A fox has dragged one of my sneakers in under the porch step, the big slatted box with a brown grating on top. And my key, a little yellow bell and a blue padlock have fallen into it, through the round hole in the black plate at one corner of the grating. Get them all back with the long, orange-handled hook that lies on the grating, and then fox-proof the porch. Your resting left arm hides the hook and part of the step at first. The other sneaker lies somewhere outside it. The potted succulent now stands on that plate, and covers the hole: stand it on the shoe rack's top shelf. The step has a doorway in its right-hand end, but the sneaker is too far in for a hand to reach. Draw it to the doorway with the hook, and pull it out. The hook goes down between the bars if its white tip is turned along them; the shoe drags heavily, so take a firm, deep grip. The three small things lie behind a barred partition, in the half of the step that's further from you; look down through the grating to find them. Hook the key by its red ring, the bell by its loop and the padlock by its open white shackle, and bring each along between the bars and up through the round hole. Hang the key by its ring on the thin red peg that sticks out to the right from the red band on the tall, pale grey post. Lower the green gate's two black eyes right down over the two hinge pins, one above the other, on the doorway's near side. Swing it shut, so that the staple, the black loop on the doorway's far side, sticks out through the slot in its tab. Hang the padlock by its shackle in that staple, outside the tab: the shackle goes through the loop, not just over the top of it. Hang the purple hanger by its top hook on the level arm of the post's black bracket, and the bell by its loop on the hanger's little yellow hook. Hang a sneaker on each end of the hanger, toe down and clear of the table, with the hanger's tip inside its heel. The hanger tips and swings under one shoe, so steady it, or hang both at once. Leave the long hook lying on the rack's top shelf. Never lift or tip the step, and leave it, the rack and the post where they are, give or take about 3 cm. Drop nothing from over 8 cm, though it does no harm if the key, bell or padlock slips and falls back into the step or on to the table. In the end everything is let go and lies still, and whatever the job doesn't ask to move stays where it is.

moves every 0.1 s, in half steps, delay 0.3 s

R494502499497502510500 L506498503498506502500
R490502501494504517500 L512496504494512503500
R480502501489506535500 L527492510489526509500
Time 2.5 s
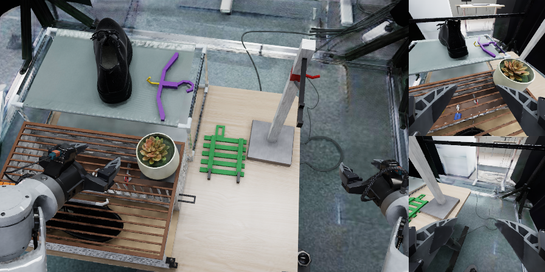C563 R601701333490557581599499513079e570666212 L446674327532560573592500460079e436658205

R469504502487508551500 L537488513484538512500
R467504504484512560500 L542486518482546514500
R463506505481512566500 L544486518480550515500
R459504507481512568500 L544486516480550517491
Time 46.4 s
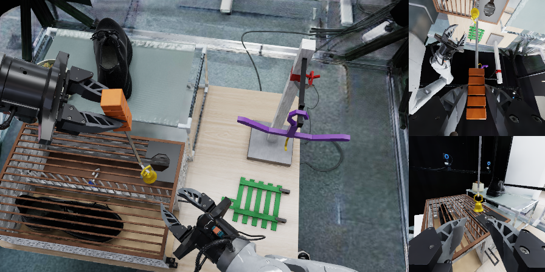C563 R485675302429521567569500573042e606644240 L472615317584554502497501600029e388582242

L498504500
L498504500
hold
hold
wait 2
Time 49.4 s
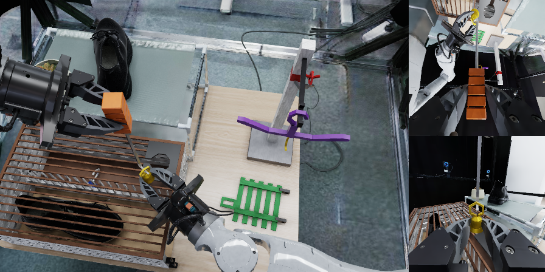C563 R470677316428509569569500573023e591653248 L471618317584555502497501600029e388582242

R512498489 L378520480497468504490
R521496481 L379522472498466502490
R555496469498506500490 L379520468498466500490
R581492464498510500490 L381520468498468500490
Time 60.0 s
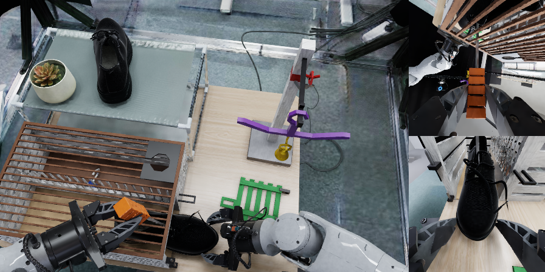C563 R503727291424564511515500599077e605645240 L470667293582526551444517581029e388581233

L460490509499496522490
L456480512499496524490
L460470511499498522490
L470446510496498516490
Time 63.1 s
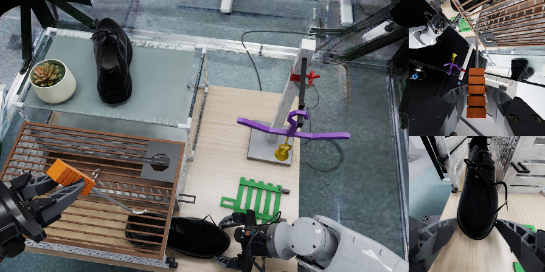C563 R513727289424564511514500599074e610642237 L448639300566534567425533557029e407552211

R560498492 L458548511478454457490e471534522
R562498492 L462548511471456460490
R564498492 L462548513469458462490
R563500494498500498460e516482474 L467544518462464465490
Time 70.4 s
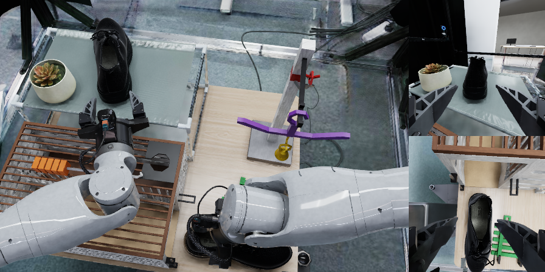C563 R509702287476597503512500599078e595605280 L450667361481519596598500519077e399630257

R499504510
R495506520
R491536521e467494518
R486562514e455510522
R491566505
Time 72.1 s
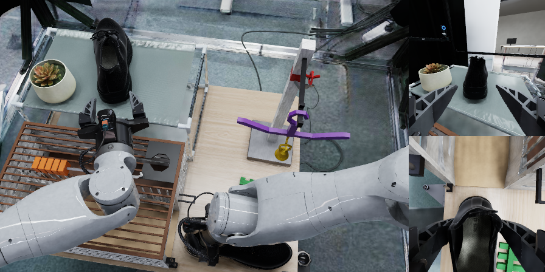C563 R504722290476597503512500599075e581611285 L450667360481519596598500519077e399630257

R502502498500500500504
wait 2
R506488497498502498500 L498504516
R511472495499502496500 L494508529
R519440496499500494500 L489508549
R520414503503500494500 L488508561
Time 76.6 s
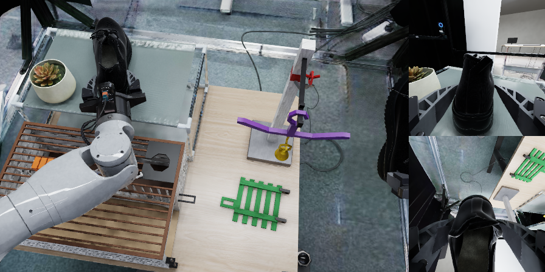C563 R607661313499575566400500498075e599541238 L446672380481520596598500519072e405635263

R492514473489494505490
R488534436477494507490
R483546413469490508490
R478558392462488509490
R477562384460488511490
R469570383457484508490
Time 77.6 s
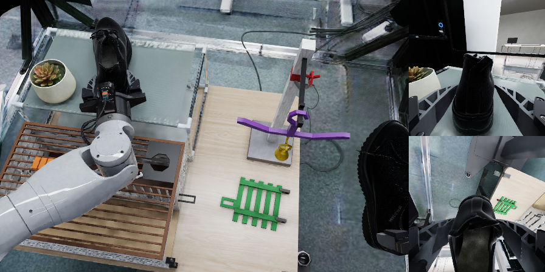C563 R598677284482593533402486484075e597542244 L446672380481520596598500519072e405635263

R422564465480446487490
R419554485486444486490
R420550495488444484490
R423546506492442485490
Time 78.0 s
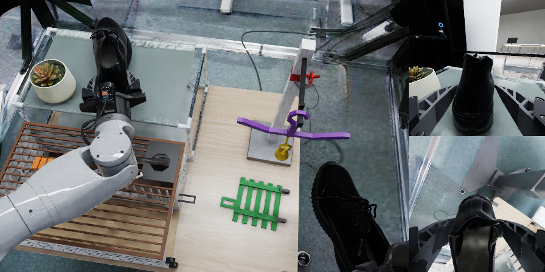C563 R586691272482598508410487458075e592549260 L446672380481520596598500519072e405635263

R423544514496440485490
R427544520498442484490
R425542518498442484490
R427542520498442484490
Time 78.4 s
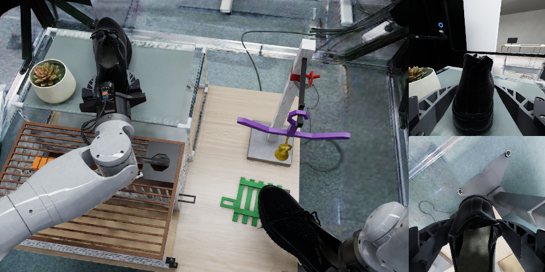C563 R572700273493600497433493426075e579556274 L446672380481520596598500519072e405635263

R427544520498442482490
R439550518498454486490
R448556511497466492490
R473552502499484496490e495558522
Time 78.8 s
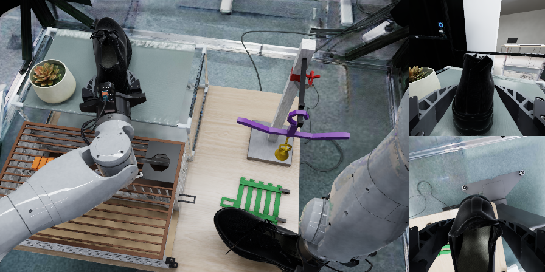C563 R558708278507600497466499406075e561564283 L446672380481520596598500519072e405635263

R484546496498494498490e520552519
R495538493
R493534495
R499520496
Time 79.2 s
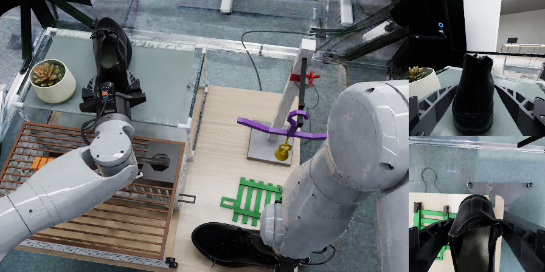C563 R549717281513599499486500401075e551574287 L446672380481520596598500519072e405635263

R503510496e512512504
R505506495e514508502
R505506495
R505506495
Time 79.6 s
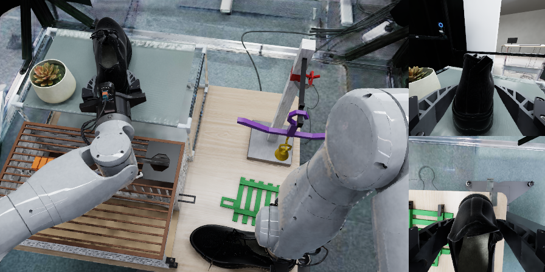C563 R548722281513599498486500401075e552579289 L446672380481520596598500519072e405635263

R505506495500500498514
R505506495500500498505
R505504493
R504502497
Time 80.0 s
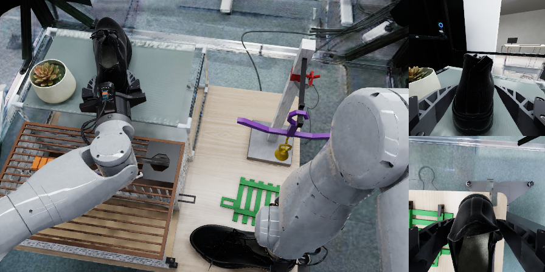C563 R548722282513599498486500401075e554580289 L446672380481520596598500519072e405635263

R504502497
hold
hold
hold
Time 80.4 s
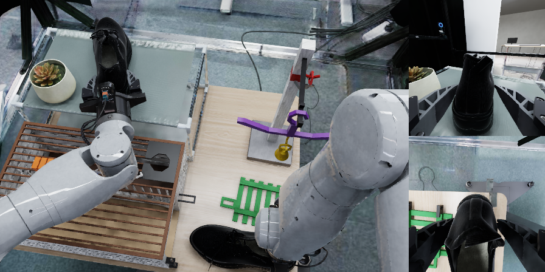C563 R548723281514599498486500401078e554581289 L446672380481520596598500519072e405635263

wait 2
R500500500501500508500
R498498500502500516500
R502498498504502531500
R502498498506502545500
R508498497507504551500
R509498495507504555500
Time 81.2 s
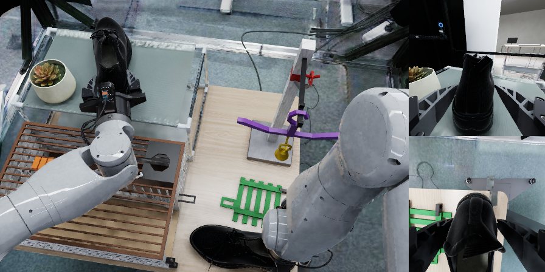C563 R547723281504600500487500401078e559581289 L446672380481520596598500519072e405635263

R509500495506504557500
R510502497506504557500
R510504497508504558500
R510504497508504558500
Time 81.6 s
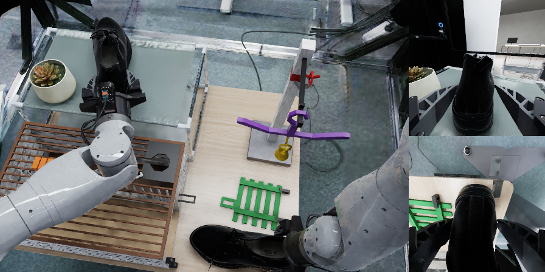C563 R545722281465593505487501401078e577584287 L446672380481520596598500519072e405635263

R510506497506504557500
R508506499506504557500e584606429
R506506499507504553500e585610408
R508504501508504549500
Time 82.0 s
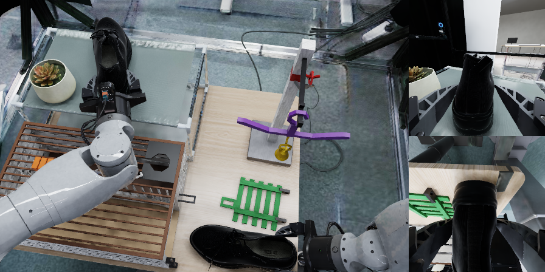C563 R545720281429569511486501401078e595598279 L446672380481520596598500519072e405635263

R506506501505504535500
R510504503504506527500e547582377
R507502505504506513460e521546430
R505502507502506502460
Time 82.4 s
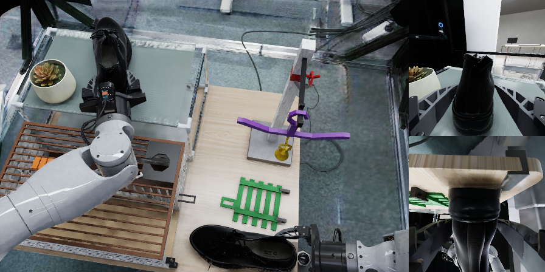C563 R545720281410542512487499401079e609617265 L446672380481520596598500519072e405635263

R502500502500502500460
R502500502500502500460
R502500502500502500460
hold
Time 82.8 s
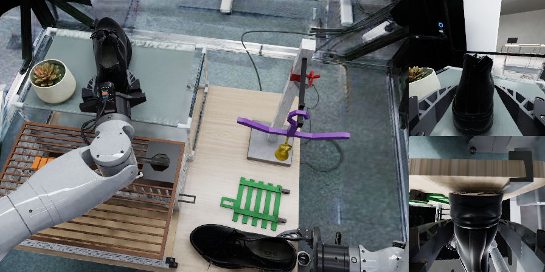C563 R546721281406531515485500401074e615627249 L446672380481520596598500519072e405635263

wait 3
R508488503499500494490 L502484500494502499490
R512474502499500490490 L504468501488504498490
R522440501498498482490 L510436501478506497490
R524414499497498477490e561406423 L514412502473508494490
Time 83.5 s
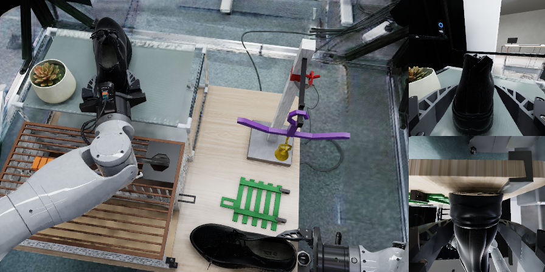C563 R546720281406532515484499401075e616625248 L446671380481521596598500519072e405634263

R527390506499498474490e556404395 L522388505470514496490
R529384512499498474490 L528386504470520498490
R536384529496496473490 L548396500478534501490e494468515
R545390544490496470490 L565412499483546506490e496476514
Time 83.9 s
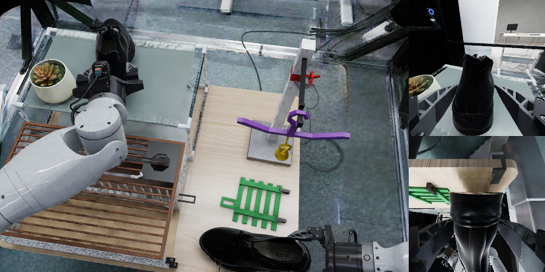C563 R552711279413548512485497401075e624612239 L448661379487540591599501514072e401627264

R555402570484496472490 L574440492487552506490
R560412583479496473490 L572452491493554507490
R569422590480494469490 L566466489492552511490
R569424586482494467490 L564472486490552513490
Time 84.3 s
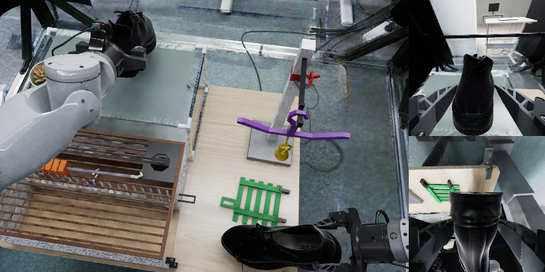C563 R562693282426567504486490402075e629600223 L460644378510555583599504485072e400620268

R573420576493494461490 L563476480488552515490
R576414567500494456490e491472535 L558478475486550516490
R571408554508494453490 L550484470485548520490e509424538
R567408545517492452490 L544486470485546522490
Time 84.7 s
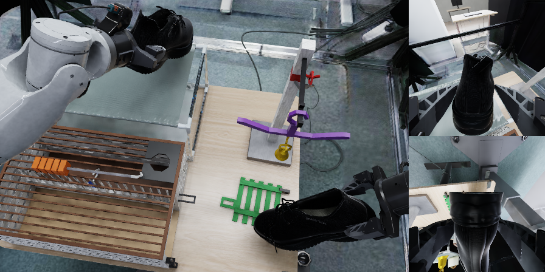C563 R576679297444582489484477404075e628595232 L474637374536563569584510447072e400615272

R559410538521490452490 L531492466486544528490
R553410541520490454490 L529494462486544530490
R519432557514492470490 L526498457484544532490
R490452571508494485490 L524500455484542532490
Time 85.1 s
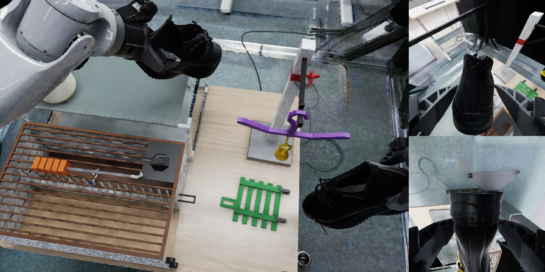C563 R593663306477597493481488403075e627589236 L485635367547575546558513420072e403602279

R484474560503496494490e472450557 L518504454485540534490
R486484545e474454541 L517506452485542534490
R499492522 L517506452485542536490
R501494510 L516506454485540536490
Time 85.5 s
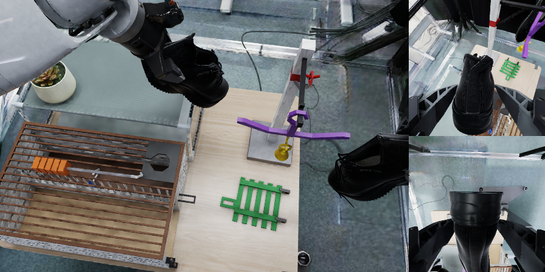C563 R596652317495600500484499401075e624583241 L490635357539589523526513404072e411588287

L524510445486534530490e564434517
Re492474501 L529514437488528527490e557440510
Re490468501 L523514449496516518490
R506494501 L521512460497506506490
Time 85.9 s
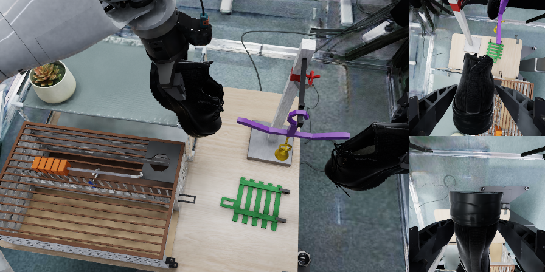C563 R595651321496600500484499401075e622578246 L494636348522597505497506400072e421577292

L513508480
L507502493e503490496
Le503488496
hold
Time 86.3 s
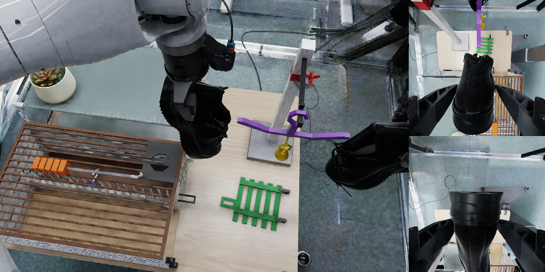C563 R595650321496600500484500401075e621575246 L499639337510599498483500401072e428569293

hold
hold
hold
hold
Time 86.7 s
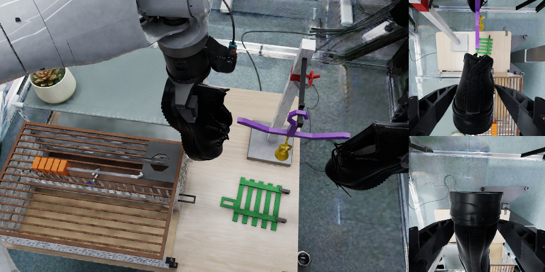C563 R595650321496600500484499401075e620575246 L499639337510599498483500401072e428568293

hold
hold
hold
hold
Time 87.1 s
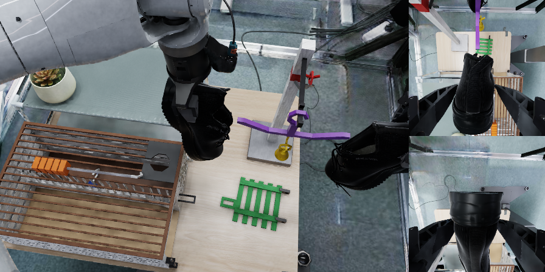C563 R595650321496600500484499401075e620574246 L499639337511599498484499401072e428569293

L504514499
R498500500 L508526497502498500490
R486502502 L515546492
R475502505 L524556489e515514512
R459504507e481476518 L534546486e526508516
R453506508e479472523 L540530487
R455504506 L548516490
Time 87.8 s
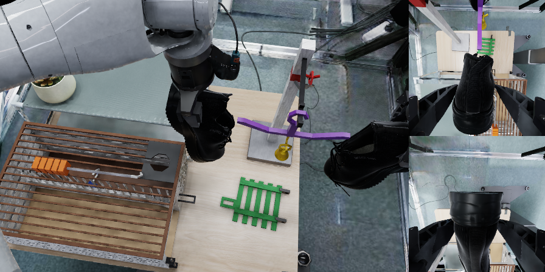C563 R594650322496600500484500401075e620574247 L502645337511599499485501401072e429571294

R453504506 L550508491
R449506505 L549506492
R447508505 L551506493
R451510506 L549508492e543490508
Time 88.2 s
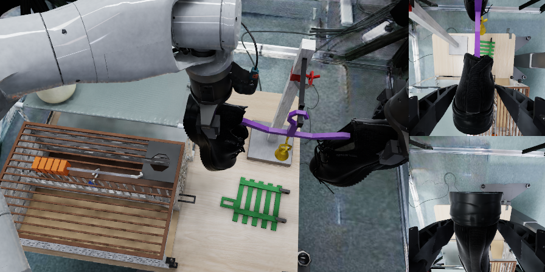C563 R585651324496600501484500401075e616570251 L510651334510599498485500401072e436572297

R455512504e478488525 L545510492e542486506
R473520502e486492516 L520518499
R492526499 L506524501
R500528498 L498528498
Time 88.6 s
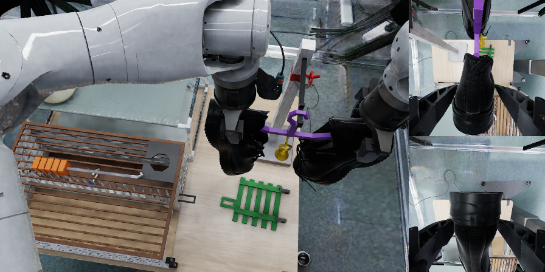C563 R575652325495600501484500401075e613569255 L520652333511599498485500401072e443573300

R499528494 L498526498
R499518496 L498514498e506490497
R499512494 L498508498e506486497
R499512494 L497508496
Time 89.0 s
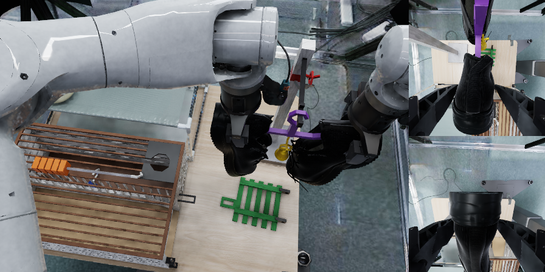C563 R573656326496600501484500401075e612569258 L522656333511599499485501401072e446573301

R499510494 L499510496
R499510494 L499510494
R499510494 L499510494
R499510492 L499510494
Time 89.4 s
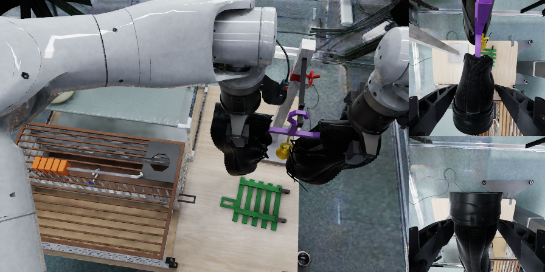C563 R573656326496600501484501401075e612570258 L522657333511599499485501401072e446572300

R499510492 L497510494
R499510494 L497510494
R499510494 L499510494
R499510492 L499510494
R499510492 L497510494
R499510494 L497510494
R499510494 L499510494
R499510492 L499510494
R499510492 L497510494
R499510494 L497510494
R499510494 L499510494
R499510492498500500514 L499510494498502502514
R499510492498500500505 L497510494498502502507
R499510492 L497510494498502502506
R501506496 L499504496
R500504498
hold
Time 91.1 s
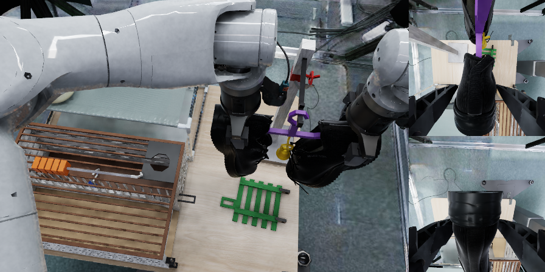C563 R572657326496600501484501401078e612570258 L522657333511599499485500401077e447572300

R502486498 L498486500
R502470498 L496470499
R504444503 L496444503
R503430504 L493428505
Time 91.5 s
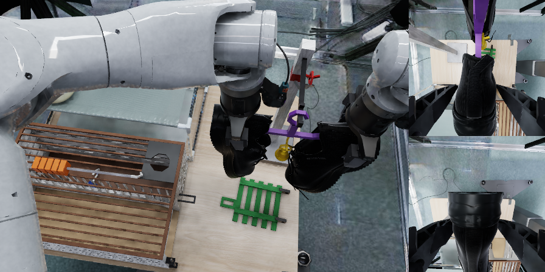C563 R572657325496600500484500401078e612569258 L522658332510599498484500401077e447571300

R503420504 L489420509502500498500e494442471
R502418502 L485420508501500496500e492442469
R492440457508512501488 L440452496494502483500
R484462411510524503488e539482406 L400484481486504470500
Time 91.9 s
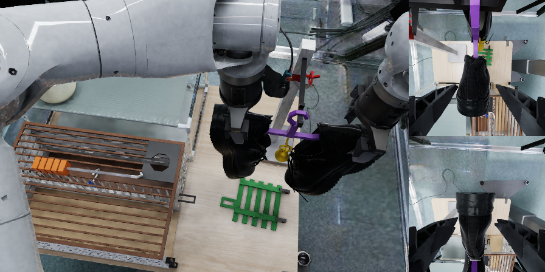C563 R573648324496600499484498401078e612566255 L521647332510599497484499401077e444566297

R472486381509530507480e549504390 L377508471478504465500
R475496384513534506486 L381510468480508465500
R468532409515540508483 L380518474484506470496
R466560437515546510489 L380524478487502474500
